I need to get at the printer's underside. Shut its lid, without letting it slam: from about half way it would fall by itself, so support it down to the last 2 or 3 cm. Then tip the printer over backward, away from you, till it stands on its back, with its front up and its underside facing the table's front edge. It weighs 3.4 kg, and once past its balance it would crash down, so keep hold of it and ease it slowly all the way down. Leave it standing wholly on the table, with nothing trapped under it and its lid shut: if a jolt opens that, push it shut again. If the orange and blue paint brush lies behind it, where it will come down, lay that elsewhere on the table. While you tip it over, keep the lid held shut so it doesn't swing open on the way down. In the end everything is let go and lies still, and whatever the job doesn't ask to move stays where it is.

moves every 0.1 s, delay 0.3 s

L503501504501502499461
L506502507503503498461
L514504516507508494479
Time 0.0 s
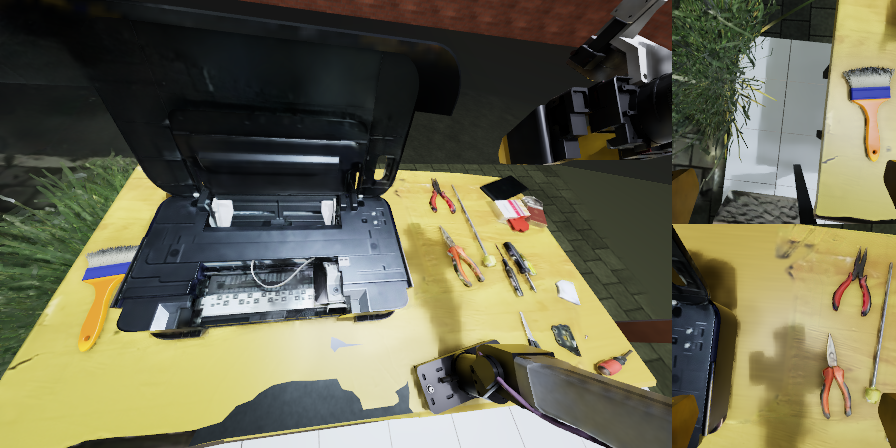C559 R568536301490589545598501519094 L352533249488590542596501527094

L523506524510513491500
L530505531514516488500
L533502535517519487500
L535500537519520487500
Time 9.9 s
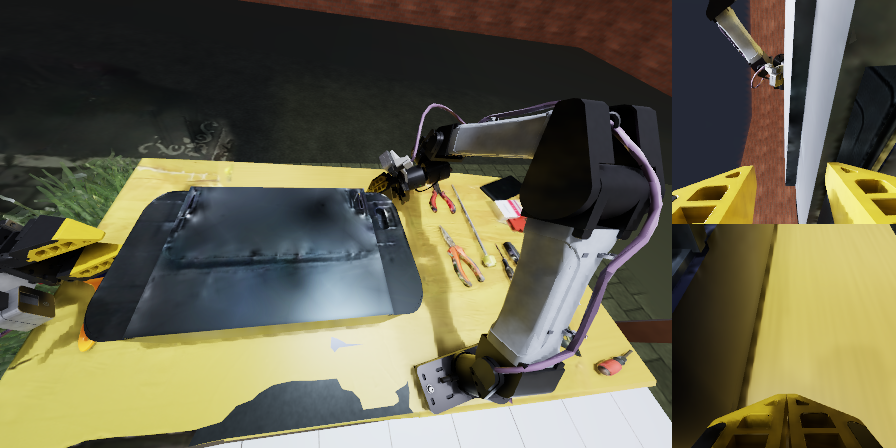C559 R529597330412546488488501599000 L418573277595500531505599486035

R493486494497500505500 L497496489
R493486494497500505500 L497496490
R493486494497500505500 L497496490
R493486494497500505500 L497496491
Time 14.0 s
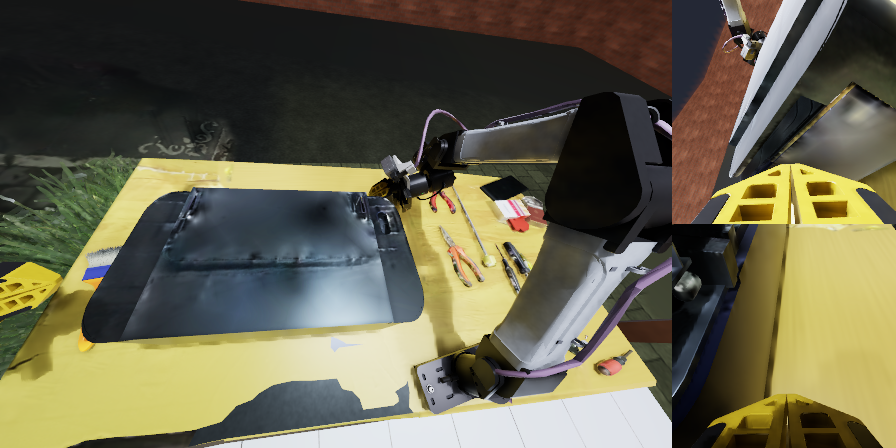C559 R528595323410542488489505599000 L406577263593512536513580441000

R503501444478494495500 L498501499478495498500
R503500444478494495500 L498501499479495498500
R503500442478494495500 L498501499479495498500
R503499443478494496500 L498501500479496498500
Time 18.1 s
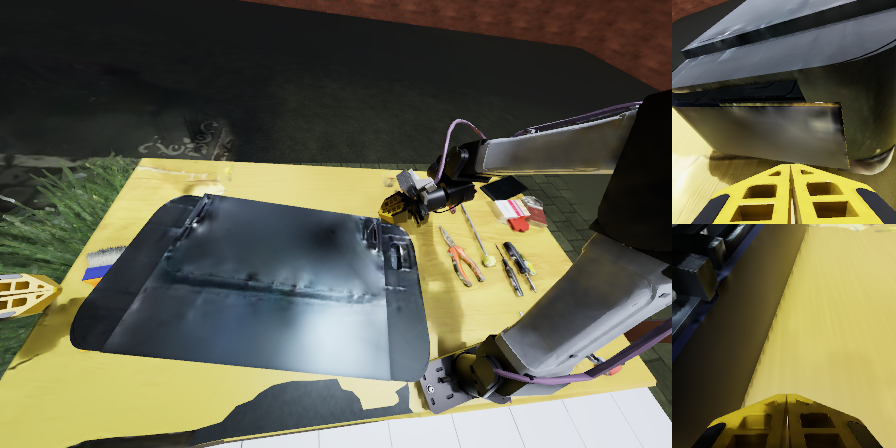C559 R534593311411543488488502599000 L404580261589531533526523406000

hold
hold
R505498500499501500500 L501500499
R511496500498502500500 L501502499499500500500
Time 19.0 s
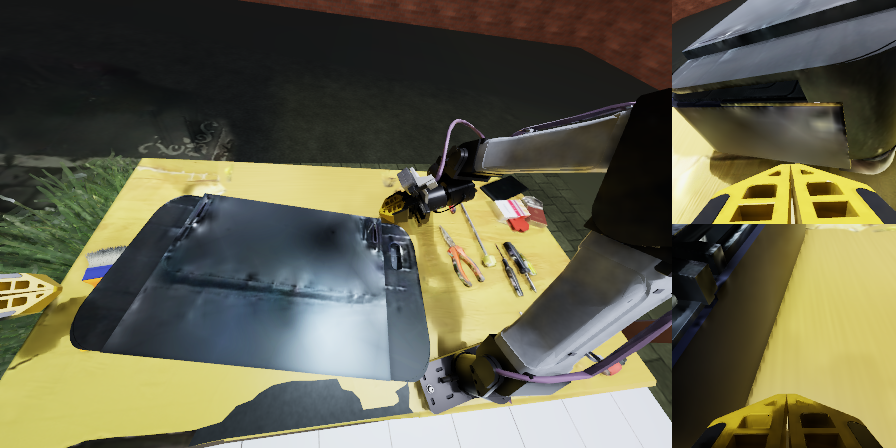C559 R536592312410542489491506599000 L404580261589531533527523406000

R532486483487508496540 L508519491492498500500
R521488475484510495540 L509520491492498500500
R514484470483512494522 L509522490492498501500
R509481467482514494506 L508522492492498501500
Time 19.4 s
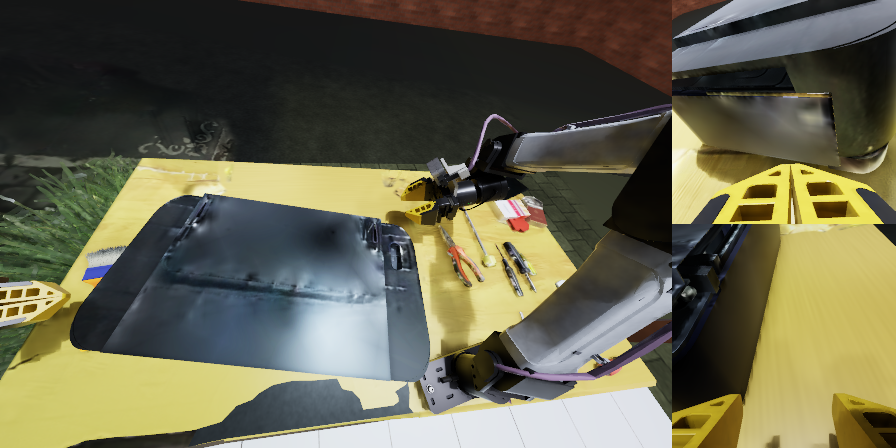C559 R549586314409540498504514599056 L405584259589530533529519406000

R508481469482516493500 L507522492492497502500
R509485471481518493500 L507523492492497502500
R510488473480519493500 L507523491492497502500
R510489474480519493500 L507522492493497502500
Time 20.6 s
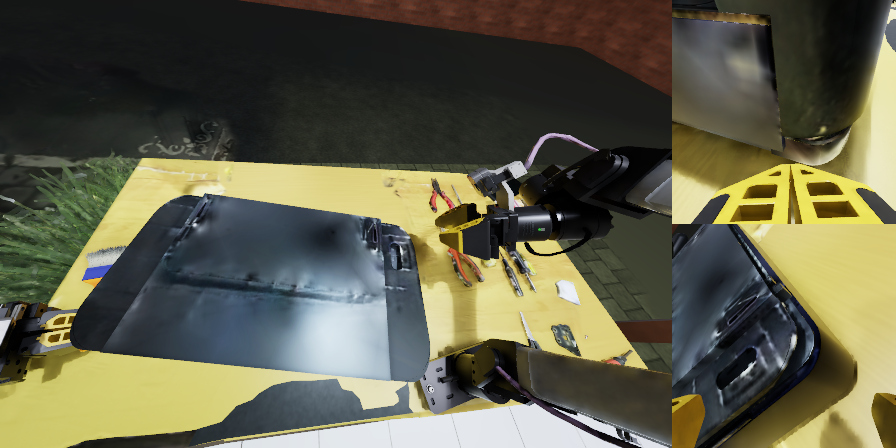C559 R552570287417553517551561561087 L411599251589533530533498406000

R493508471480520492500 L501508497498498503500
R494509472480521493500 L501507497498498503500
R494511472480522493500 L501507497498498503500
R498511481485517494500 L501507497498499502500
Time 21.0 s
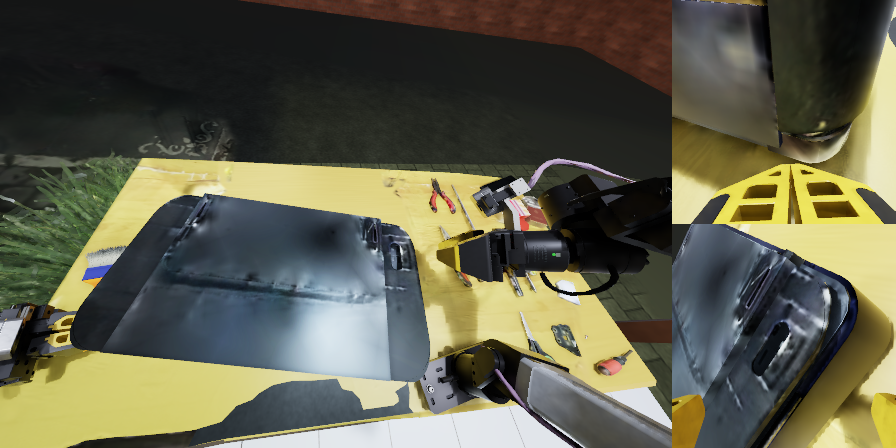C559 R549570277422559520561567541087 L412600251589534531534497406000

R498512486487516494500 L501507496498499502500
R497514490488515494500 L501506497498499502500
R497515491491513494500 L501504498
R498513496495512494500
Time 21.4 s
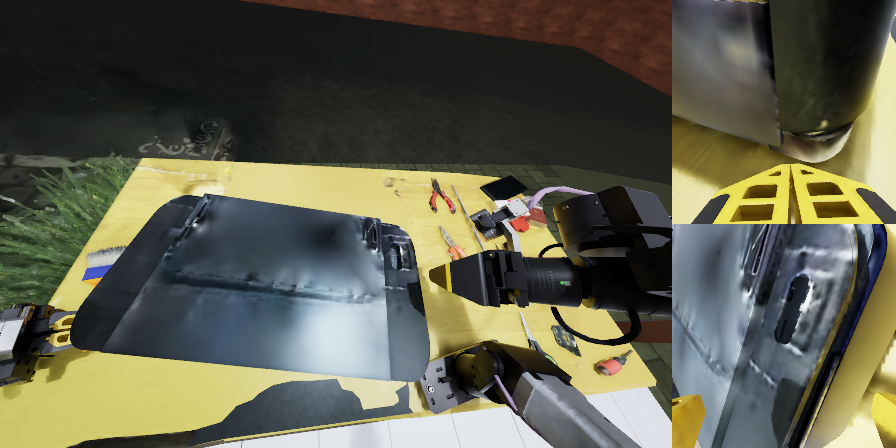C559 R545570267427565522568571520087 L412600251589534531534497406000

R500512502497511494500
R499513505498510494500
R500511507501509495500
R500509508503509495500
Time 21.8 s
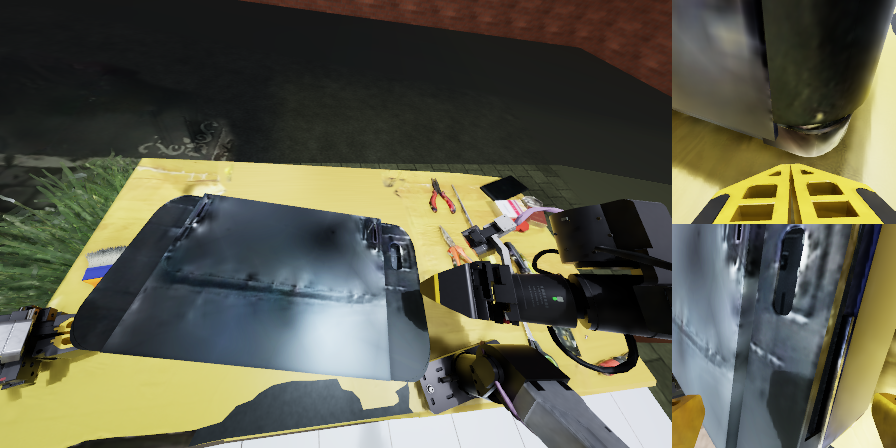C559 R541572261430569518570571505087 L412602251588536531535496406000

R501508509503509495500
R500508509504508496500
R501507511505508496500
R503506513506506496500
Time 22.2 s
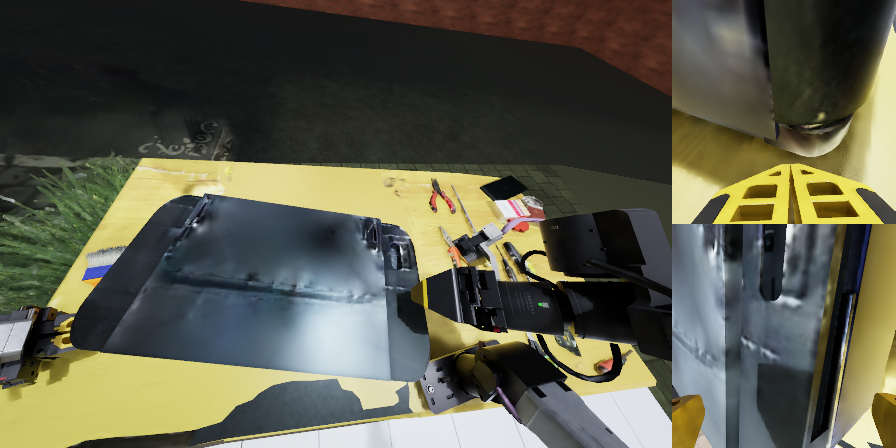C559 R539574259432571516572569497087 L412602251588537531535496406000

R504503514507505497500
R504502515508504497500
R504502514508504497500
R504502514508503497500
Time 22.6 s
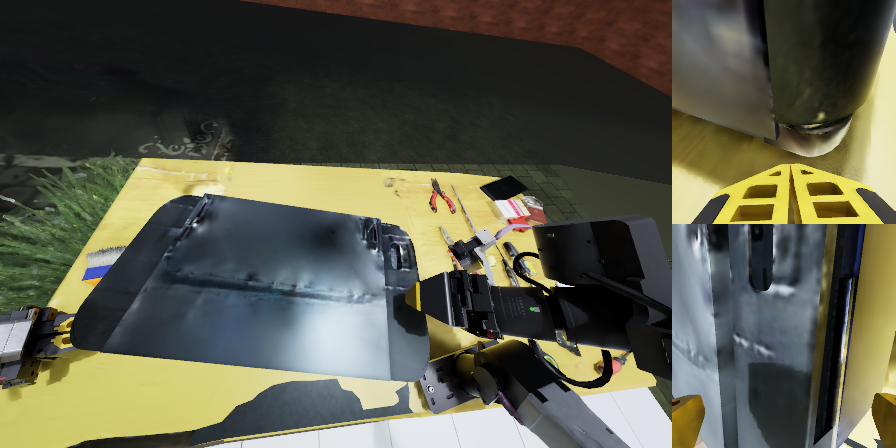C559 R538576258433573516573568493087 L412602251588537531535496406000

R503501511508502498500
R502500508506501499500
R501500505504500499500
R500500503
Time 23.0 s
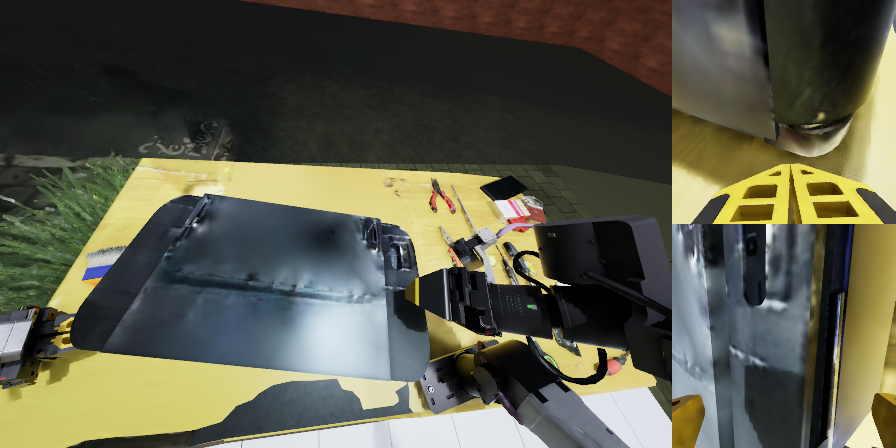C559 R539576260435573520574567492087 L412602251588537531535496406000

hold
hold
hold
hold
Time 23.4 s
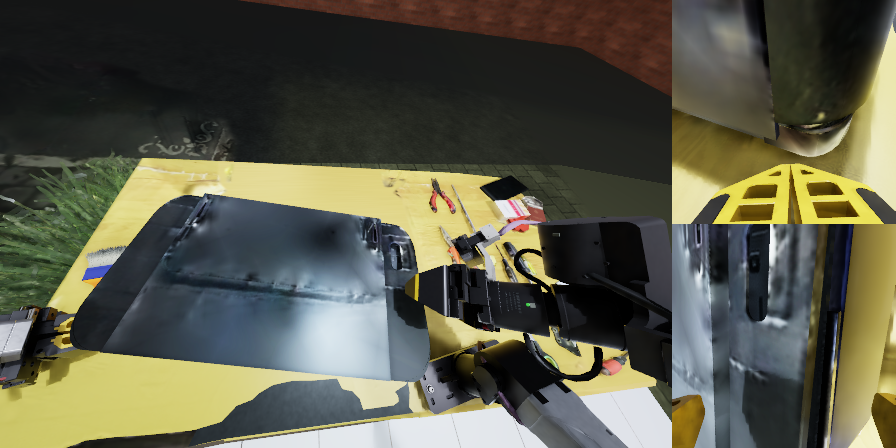C559 R539576262436573524574567495087 L412602251588537531535496406000

hold
hold
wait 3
R499502498 L502500500
R497503498 L504501500
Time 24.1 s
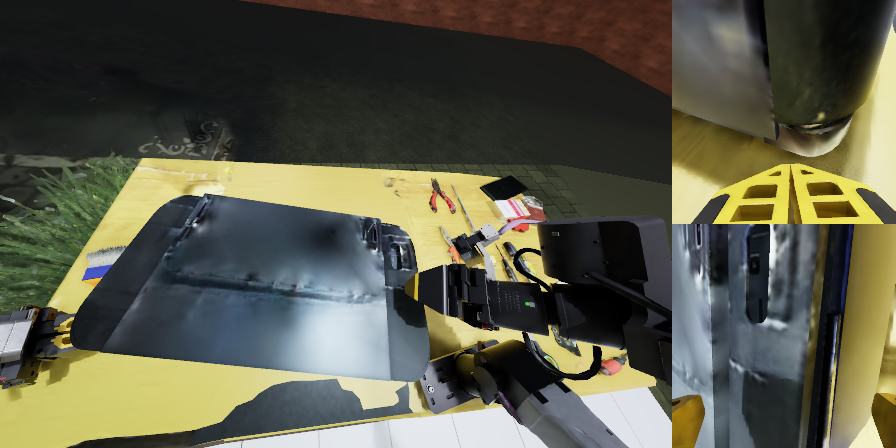C559 R539576262436573524574567495087 L412602251588537531535496406000

R495505498 L508504502
R495505500 L511507504
R496504502501503501500 L513509506
R497503504501504501500 L513509508
R498501505502504501500 L510507511502497501500
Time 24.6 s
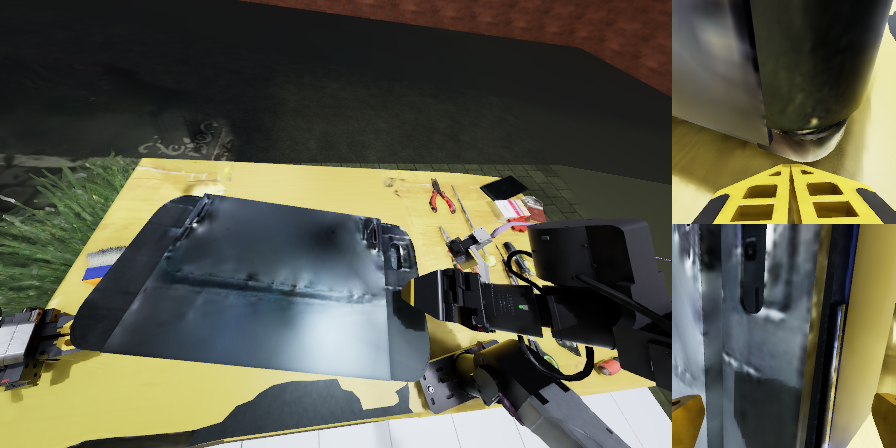C559 R538578260436574521575566497087 L414602250588536530534496406000

R499501506501504501500 L508505512503496501500
R499501506502504501500 L506504512503496501500
R499501505501504501500 L505504511502496501500
R499501504501503500500 L504504510501496501500
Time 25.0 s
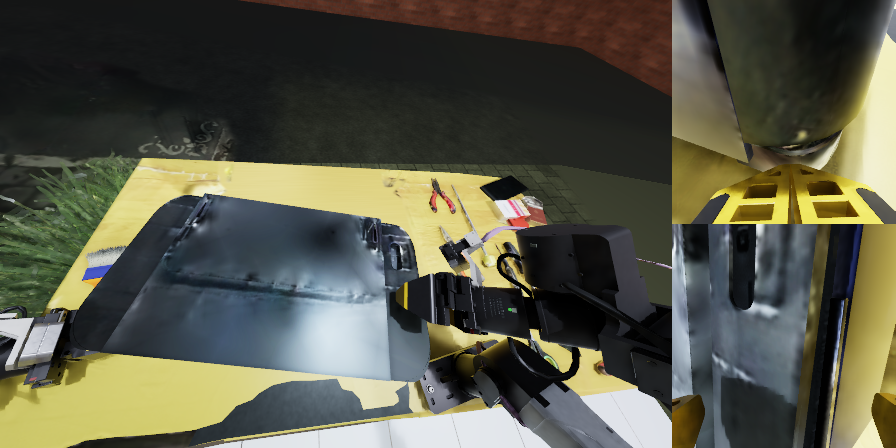C559 R537580260436574520575566496087 L419605250589536528532494405000

R499501503500503500500 L504504509500496501500
R499501503500503500500 L503503508500497501500
R498501503500504500500 L502502508500497501500
R498501503500504500500 L501501508501497501500
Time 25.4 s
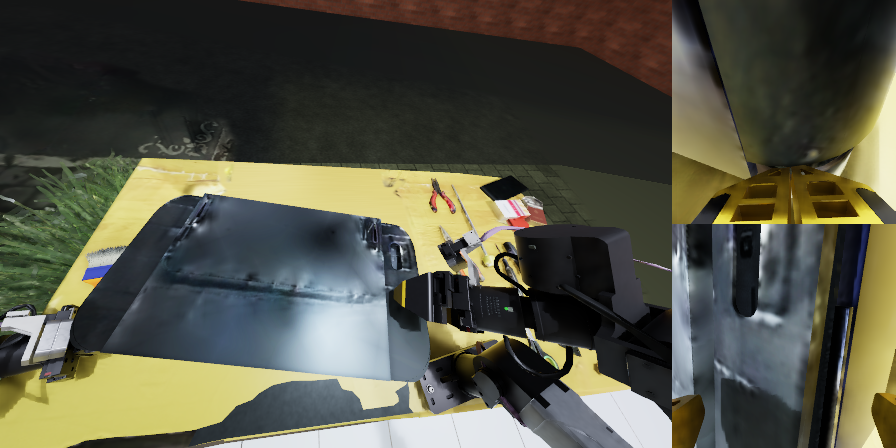C559 R536581260435573522574567497087 L421605251589534529532496405000

R498501503500504500500 L501499507501497500500
R499501503499504500500 L501498507
R499501503499504499500 L501497507
R499501503499503499500 L501496507502498499500
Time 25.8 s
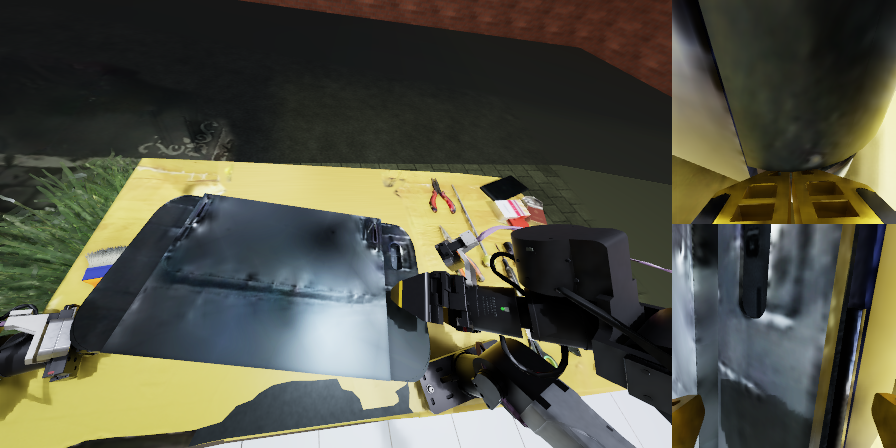C559 R535581260435573522574567497087 L421605251589534529533495406000

R499501503500503499500 L501496507
R500501503499504500500 L501496507
R501501503500504500500 L501496507
R501501503500503500500 L501496507
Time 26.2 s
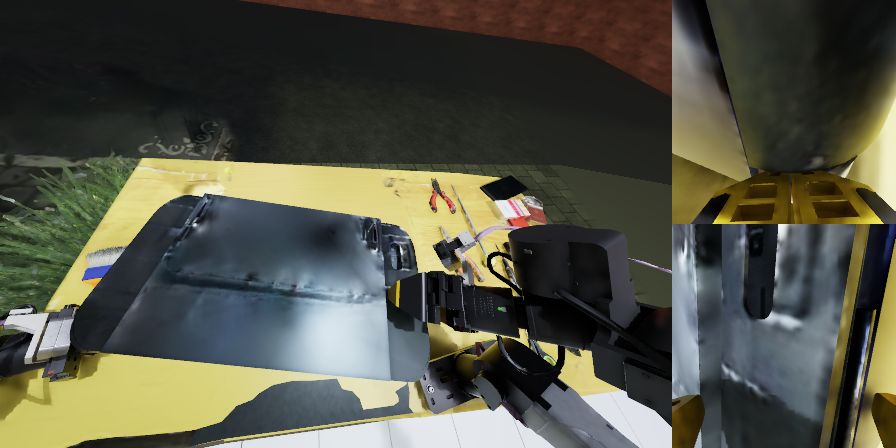C559 R534581260435573522574567497088 L421605252589534530534494406000

R501501503 L501496507
R501501503 L501496507
R501501503 L501496506
R501501503 L501496506
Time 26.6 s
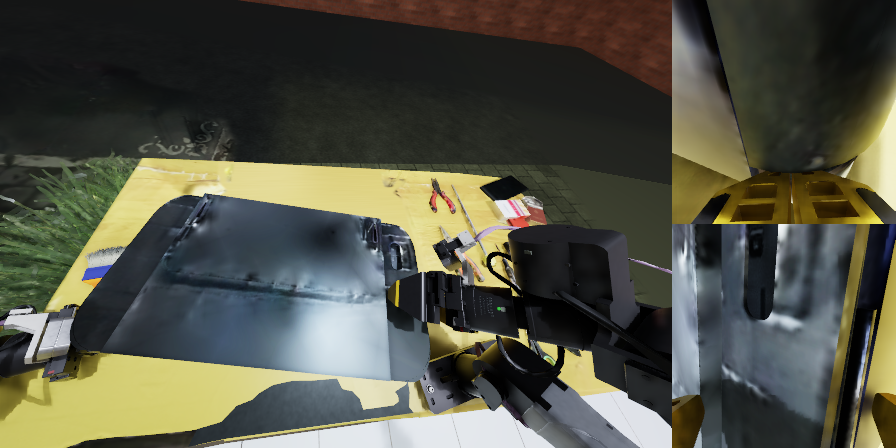C559 R534581260435573522574567497088 L421605252589534530534494406000

R501500503 L501496506503499500500
R500500502 L501496506504500500500
L501496505504500500500
L501496505505501500500
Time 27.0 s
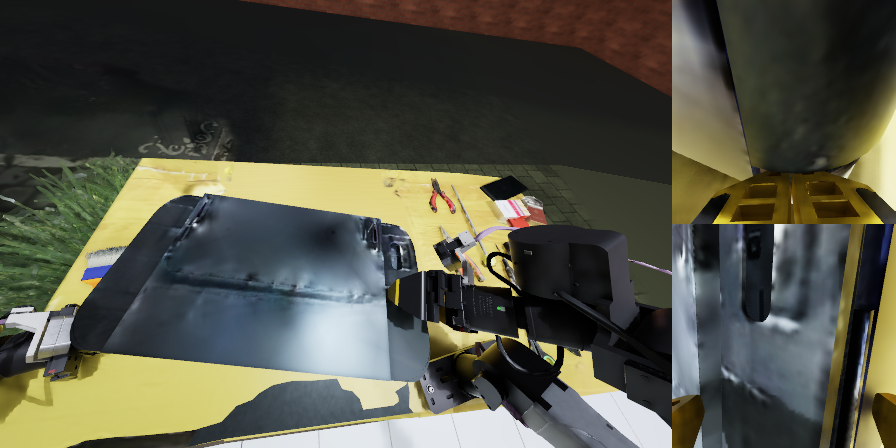C559 R534581261435573523574567496088 L421605252589534531535493407000

L501496505505501500500
L501496505505501501500
L501496505505501501500
L501496505505501501500
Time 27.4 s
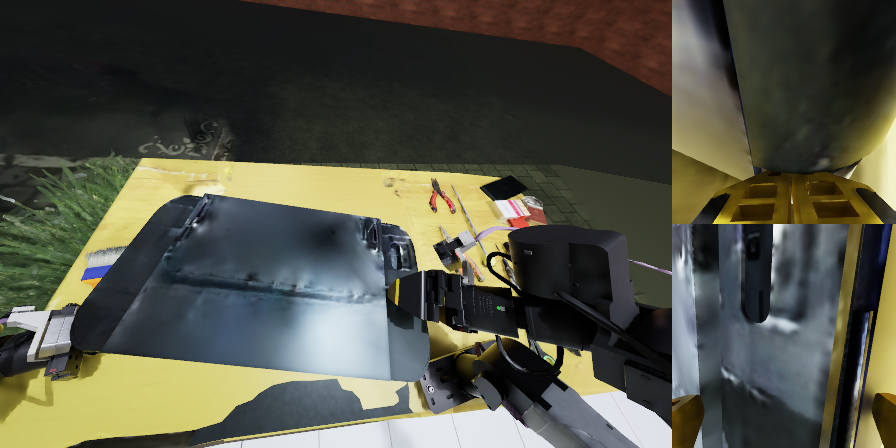C559 R534581261435573523574567495088 L421606252589534531536492407000

L501496505505501501500
L501496504504501500500
L501496504504501500500
R499501501500500500491 L501497506504501500500
R499502501500500500491 L502499507504501500500
R499502501500500500491 L502499506504501500500
R499501501 L501498505503500499500
R499502501 L501497504503500500500
R499502501 L501496504
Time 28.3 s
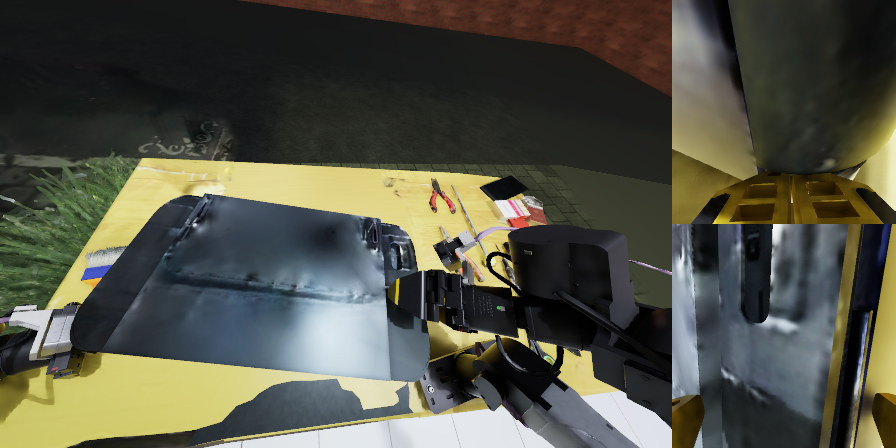C559 R534581261435573523574567495088 L422606253589534531536493407000

R499502501 L501496503
R499502501 L501496503
R499502501 L501496503
R499502501 L501496503
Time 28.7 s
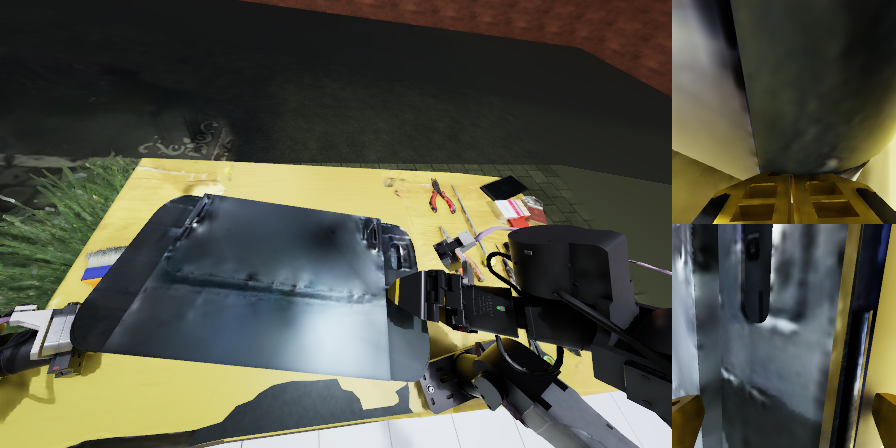C559 R534581261435573523574567495088 L422606253589534532535494407000

R499502501 L501496503
R499502501 L501496503
R499502501 L501496503
R499502501 L501496503
R499502501 L501496503
R499502501 L501496503
R499502501 L501496503
R499502501 L501496503
R499502501 L501496503
R498499501501500501490 L502496501503501499500
R498496501 L502495500504502498500
R498497501 L502495500504502498500
R497497501 L502495500504502498500
R497497500 L502495500504502499500
R497497500 L502495500504502499500
R497497501 L502495500503502499500
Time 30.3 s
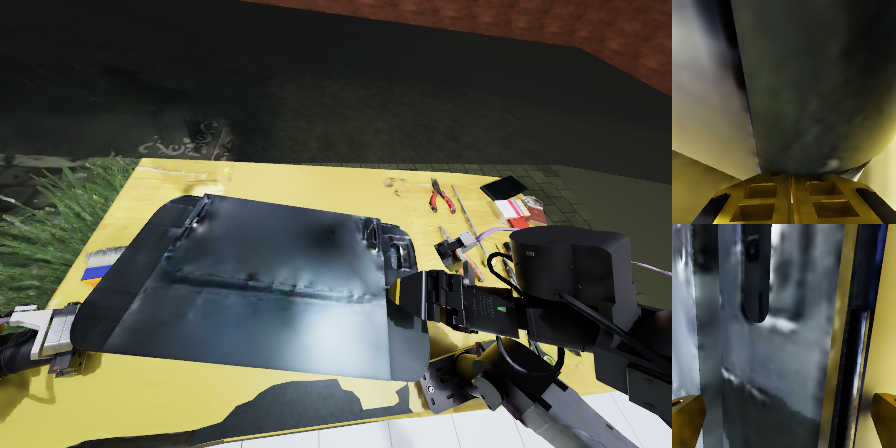C559 R534581261436573524574567494086 L422606253589533532535494407000

R497497501 L502495500503502499500
R497497501501498502504 L502495500503502499500
R497497501 L502495499503502499500
R497497501501498501490 L502495499503502498500
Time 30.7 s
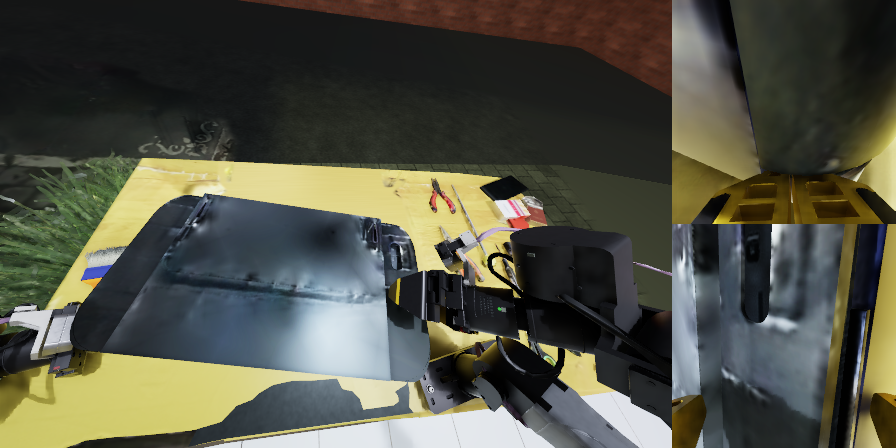C559 R534580261436573524574567494086 L422606253589533532535495407000

R498497501 L502496500502501498500
R498497501501498501504 L502496500502501498500
R497498501 L502495500502501498500
R497498501501498501490 L502496499
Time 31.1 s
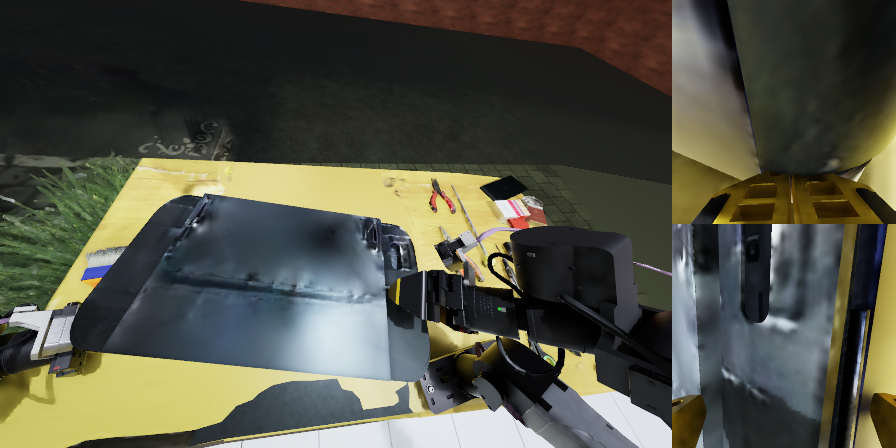C559 R534580261436573524574567494086 L422606253589533532535496406000

R498498501 L502496499
R498497501501499501504 L502496499
R497497501 L502496499
R498497501 L502496499
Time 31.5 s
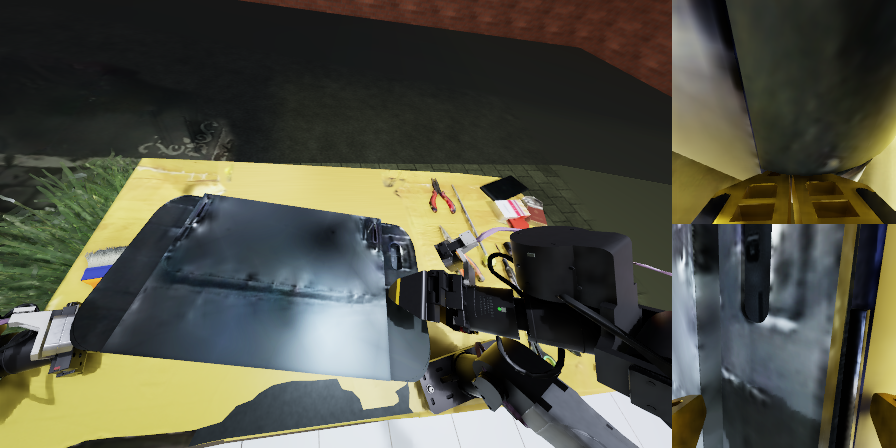C559 R534580261436573524574567494086 L422606253589533532535496406000

R497497501501498501490 L502496499
R497497501 L502496499
R497497501501498501504 L502495500
R498496500 L502495500
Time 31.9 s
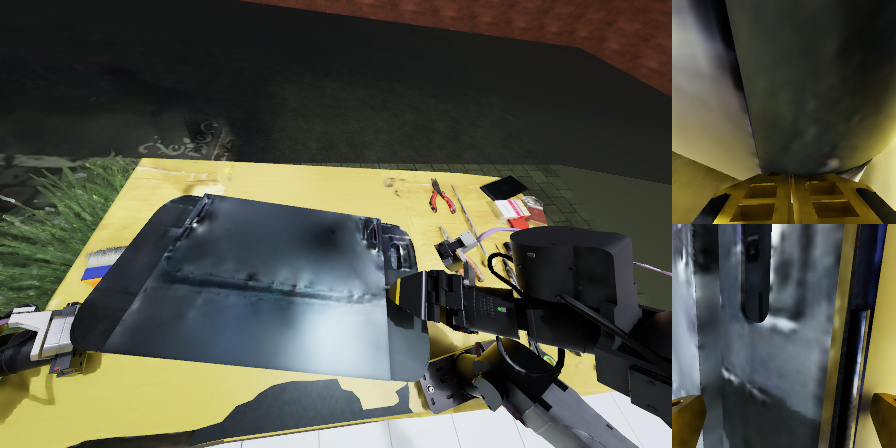C559 R534580261436573524574567494086 L422606253589533532535496406000

R498496501 L502495500
R498496501501498501490 L502495500
R498496501 L502495500
R498496501501498501504 L502495500
